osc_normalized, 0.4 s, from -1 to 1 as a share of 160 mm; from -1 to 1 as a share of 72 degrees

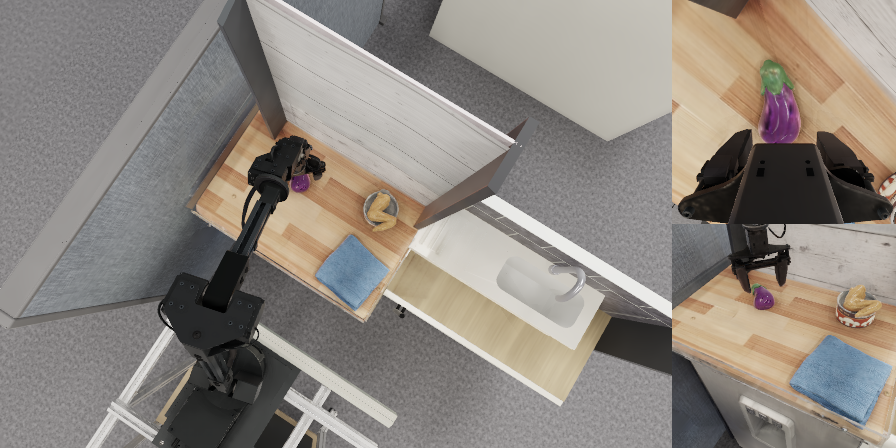R 352 105 49, 0 -1 -100, 70 -72 1, 50. Camera 252 -48 828, 8 6 -99, 55 -83 0

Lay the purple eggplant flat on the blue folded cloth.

[0.002, 0.001, 0.000, -0.001, 0.002, 0.002, -0.98]
